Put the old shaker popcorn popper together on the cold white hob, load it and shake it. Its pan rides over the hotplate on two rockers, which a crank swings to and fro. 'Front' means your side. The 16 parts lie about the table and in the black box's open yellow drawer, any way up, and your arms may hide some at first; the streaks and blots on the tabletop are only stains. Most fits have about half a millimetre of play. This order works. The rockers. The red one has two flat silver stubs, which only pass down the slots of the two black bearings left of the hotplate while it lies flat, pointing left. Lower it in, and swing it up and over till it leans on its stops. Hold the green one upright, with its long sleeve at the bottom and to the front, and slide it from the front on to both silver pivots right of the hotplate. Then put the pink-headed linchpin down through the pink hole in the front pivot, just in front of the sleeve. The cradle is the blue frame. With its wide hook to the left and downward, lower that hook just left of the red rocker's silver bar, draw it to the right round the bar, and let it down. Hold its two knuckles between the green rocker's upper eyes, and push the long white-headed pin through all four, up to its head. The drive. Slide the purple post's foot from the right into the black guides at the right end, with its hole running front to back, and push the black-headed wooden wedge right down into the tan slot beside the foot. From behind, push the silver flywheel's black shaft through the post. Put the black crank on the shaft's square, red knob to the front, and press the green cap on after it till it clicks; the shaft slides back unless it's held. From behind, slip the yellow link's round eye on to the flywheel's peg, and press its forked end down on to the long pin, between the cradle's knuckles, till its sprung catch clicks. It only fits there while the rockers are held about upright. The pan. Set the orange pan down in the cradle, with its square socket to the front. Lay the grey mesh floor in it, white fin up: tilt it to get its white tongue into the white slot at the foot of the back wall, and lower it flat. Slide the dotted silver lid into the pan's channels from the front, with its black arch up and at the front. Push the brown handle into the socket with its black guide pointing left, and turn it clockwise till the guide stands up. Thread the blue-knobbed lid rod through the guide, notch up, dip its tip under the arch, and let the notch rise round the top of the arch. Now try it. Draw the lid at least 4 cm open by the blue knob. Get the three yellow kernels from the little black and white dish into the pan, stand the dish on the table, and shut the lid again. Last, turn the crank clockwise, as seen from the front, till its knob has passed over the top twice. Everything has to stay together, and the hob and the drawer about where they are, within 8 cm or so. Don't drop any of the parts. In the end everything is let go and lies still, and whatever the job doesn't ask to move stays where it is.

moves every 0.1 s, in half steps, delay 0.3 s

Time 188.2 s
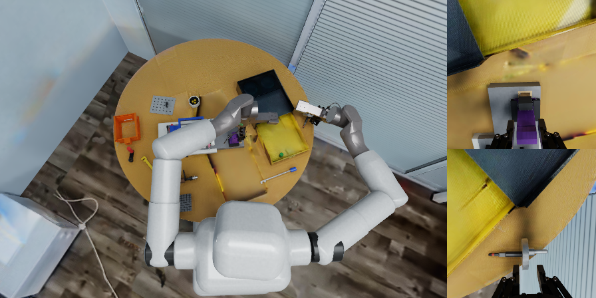C573 R608791382491589545537461585024e634716276 L522783353501600500510500401033e463691304

R498518506
R498516506
R498514506500498502491
R500516506500498502491
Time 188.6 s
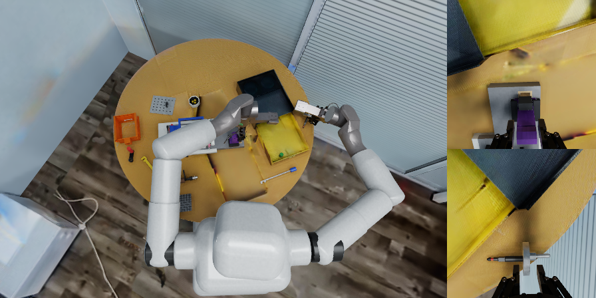C573 R607794384491589544537461585024e632718278 L522783353501600500510500401033e463691304

R502512504500500500494
R500506500500500500484
R498502500500500500485
R500502500500500500491
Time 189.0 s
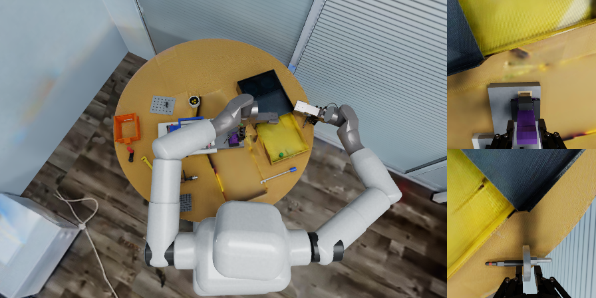C573 R607797385490589544536462585016e631719279 L522783353501600500510500401033e463691304

R500502500500500500491
R500502498500500500491
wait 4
R498480500 L476466500504498496500
R494458500 L452432501511494493500
R483430507500498504491 L438412504515490489500
R475416508498496506491 L438416498513492487500
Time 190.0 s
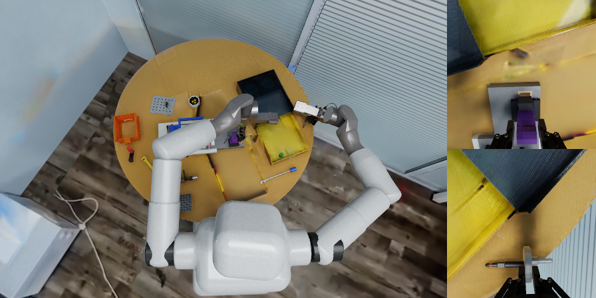C573 R607797385491589544536462585010e631718279 L521783353501600500510500401033e461690303

R463406511497494508491 L430424495513492485500
R449402512497492510491 L426428497515490485500
R443412514499490510491 L430444495515490487500
R447426514499492510491 L436458496513492489500e419480450
